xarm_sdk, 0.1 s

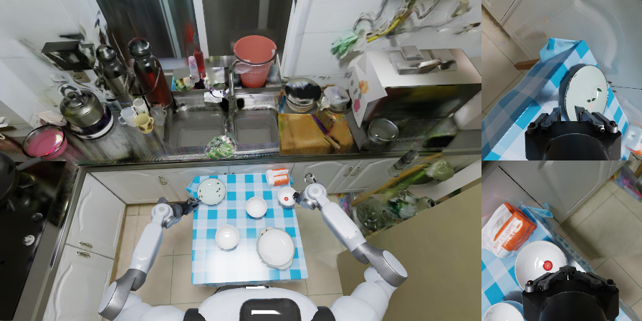R 535 -266 90, 25 4 -97, -62 -76 -19, 2. L 554 248 58, 48 -41 -78, 60 -50 63, 26. Camera 76 44 1363, 49 -2 -87, -3 -100 1
right.set_servo_cartesian([535.2, -266.4, 89.5, -168.8, -9.7, -40.8])
right.set_gripper_position(21)
left.set_servo_cartesian([553.5, 248.2, 57.9, 141.1, 0.3, 49.7])
left.set_gripper_position(247)

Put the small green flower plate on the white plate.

right.set_servo_cartesian([536.3, -265.9, 91.5, -168.7, -9.8, -40.8])
right.set_gripper_position(0)
left.set_servo_cartesian([553.5, 248.4, 57.7, 141.1, 0.2, 49.8])
left.set_gripper_position(258)
